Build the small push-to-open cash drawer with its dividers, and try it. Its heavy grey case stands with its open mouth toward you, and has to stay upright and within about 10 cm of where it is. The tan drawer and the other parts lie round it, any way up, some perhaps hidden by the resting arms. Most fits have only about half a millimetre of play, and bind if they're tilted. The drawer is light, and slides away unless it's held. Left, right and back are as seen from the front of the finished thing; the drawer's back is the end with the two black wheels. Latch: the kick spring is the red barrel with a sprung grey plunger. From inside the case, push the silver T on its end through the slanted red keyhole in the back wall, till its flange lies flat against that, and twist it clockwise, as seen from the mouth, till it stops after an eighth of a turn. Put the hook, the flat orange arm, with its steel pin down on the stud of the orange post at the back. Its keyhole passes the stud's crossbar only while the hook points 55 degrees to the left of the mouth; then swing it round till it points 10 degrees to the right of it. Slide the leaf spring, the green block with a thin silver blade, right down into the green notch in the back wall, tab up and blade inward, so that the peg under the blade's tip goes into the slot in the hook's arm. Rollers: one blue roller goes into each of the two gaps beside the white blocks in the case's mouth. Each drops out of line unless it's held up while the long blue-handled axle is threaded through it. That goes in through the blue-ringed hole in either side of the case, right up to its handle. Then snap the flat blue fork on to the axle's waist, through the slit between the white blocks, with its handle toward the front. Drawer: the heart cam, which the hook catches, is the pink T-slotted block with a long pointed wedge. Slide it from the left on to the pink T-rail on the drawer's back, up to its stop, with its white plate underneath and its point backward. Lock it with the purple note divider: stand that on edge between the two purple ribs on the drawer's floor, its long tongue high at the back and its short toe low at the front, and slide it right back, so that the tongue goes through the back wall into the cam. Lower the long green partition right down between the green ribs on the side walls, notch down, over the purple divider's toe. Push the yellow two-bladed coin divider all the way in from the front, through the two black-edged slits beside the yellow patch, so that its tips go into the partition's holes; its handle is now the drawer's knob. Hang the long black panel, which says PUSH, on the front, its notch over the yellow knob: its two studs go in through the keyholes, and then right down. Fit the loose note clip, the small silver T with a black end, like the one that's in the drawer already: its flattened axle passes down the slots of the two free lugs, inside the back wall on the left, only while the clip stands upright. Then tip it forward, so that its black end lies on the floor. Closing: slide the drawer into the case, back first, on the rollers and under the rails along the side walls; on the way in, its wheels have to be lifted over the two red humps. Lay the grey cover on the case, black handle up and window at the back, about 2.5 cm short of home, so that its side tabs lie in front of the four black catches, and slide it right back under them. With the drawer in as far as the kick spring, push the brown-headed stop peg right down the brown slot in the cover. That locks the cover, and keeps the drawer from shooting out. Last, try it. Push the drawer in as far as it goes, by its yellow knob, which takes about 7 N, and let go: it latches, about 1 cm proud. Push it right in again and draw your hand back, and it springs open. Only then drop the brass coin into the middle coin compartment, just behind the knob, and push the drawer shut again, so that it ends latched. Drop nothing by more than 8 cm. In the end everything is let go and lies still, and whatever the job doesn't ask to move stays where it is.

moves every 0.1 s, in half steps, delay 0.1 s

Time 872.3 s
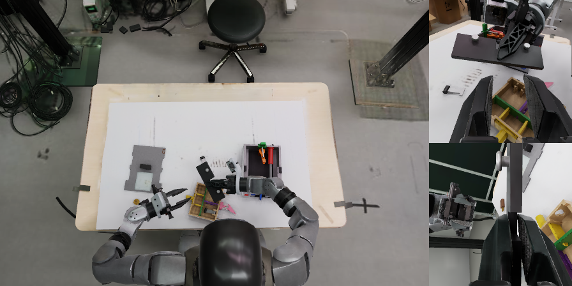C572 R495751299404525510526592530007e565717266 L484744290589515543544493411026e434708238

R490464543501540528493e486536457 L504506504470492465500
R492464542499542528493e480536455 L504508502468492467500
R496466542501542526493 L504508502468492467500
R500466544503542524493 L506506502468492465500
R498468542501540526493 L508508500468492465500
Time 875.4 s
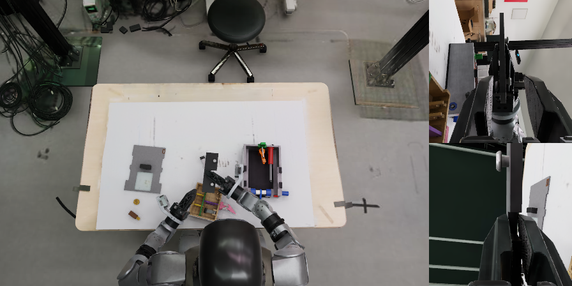C572 R495749309418503557512599511007e558729249 L487751295558486580491401488026e447723228

R494476508506500504493 L510498494
R494476508506500504493 L508500496
R492474506506498506493 L508500496
R494474506508498506493 L506500496
R494474506508498506493 L506500496
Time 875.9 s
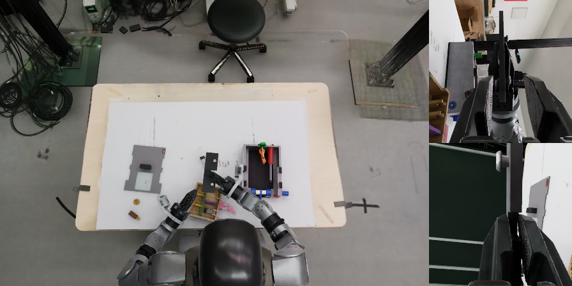C572 R495750309418504557512599511007e558729249 L487751294559485580491401488026e447723228

R492474508508500506493e490502500 L506500496
R492476508506500504493e490502498 L504500498
R496478508506500504493 L504500498
R496480506506498504493 L504500498
R494476506506498504493 L504498498
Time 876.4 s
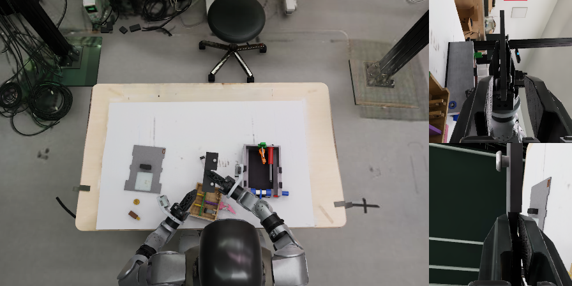C572 R495749309418503557511599511007e557729248 L488751294559485580491401488026e447723228

R494478506506500504493 L506498498
R494476506506500504493 L504498498
R494474506508500506493 L504500498
R494474506508500506493 L504500498
R494476508508500504493 L504500498
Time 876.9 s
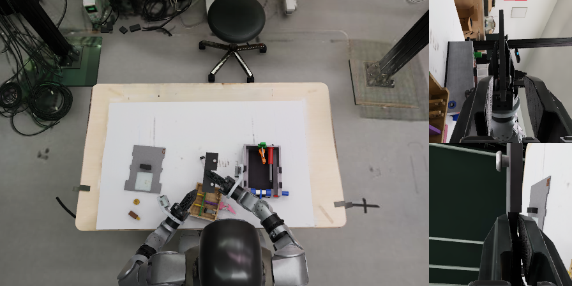C572 R495749309418503557512599511007e557729248 L488751294559485579491401488026e447723228

R494476508506500504493 L504500498
R494476506506500504493 L504500498
R494476506506500506493 L504500498
R494474506508498506493
R494476506506500506493
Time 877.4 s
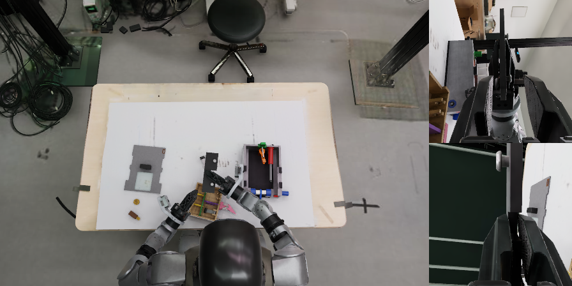C572 R495749309418503557512599511007e557729248 L488751294559485579491401488026e447723228

R494478508506500504493
R494476508506500504493
R494476508506500504493
R494476506508498506493
R494474506508498506493
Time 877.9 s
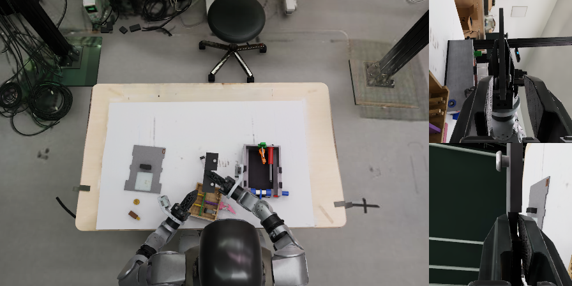C572 R495750309418504557512599511007e557729248 L488751294559485579491401488026e447723228

R492476506508498506493
R492476508506500504493
R492476508506500504493
R492474508506500504493 L504502502
R492472508508498506493 L508502506500500496500
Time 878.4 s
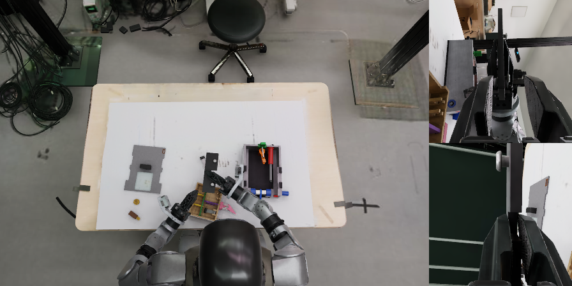C572 R495750309418504557512599511007e557729248 L488751294559485579491401488026e448723228

R492472506508498506493 L510504506
R492474506508498506493 L508508506498500496500e522514495
R492474506508500504493 L508508506e524516493
R494476506506500504493 L506508508498500498500
R494476508506500504493 L500508504
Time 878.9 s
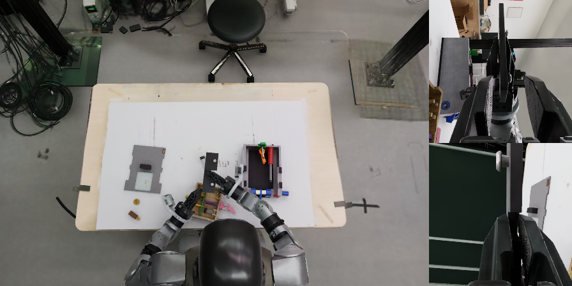C572 R495749309418503557512599511007e557729248 L491751295559482579487402488026e451726228

R492474506506498506493 L500506502
R494476506508498506493
R494476506508498506493
R494476508508500504493
R492476508506500504493
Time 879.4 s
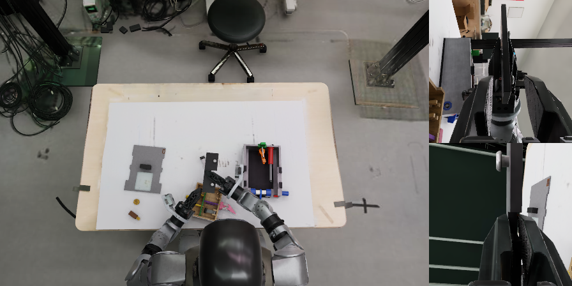C572 R495749309418503557511599511007e557729248 L491752295559483579487402488026e452726228

R492474508506500504493
R492472508508500506493
R492472508508498506493
R492474508508498506493
R492476506506498504493
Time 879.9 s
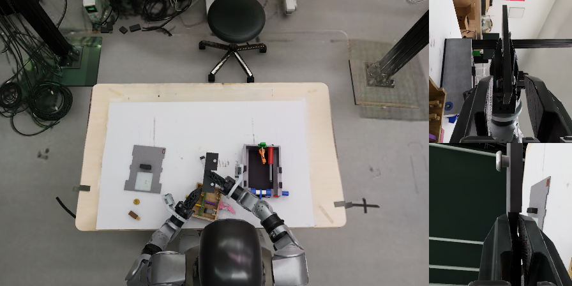C572 R495749309418503557512599511007e557729248 L491752296559483579487402489026e452726228

R494476506506500504493
R492474506508500504493
R494474506508500506493
R494476506506500506493
R492476506506498506493
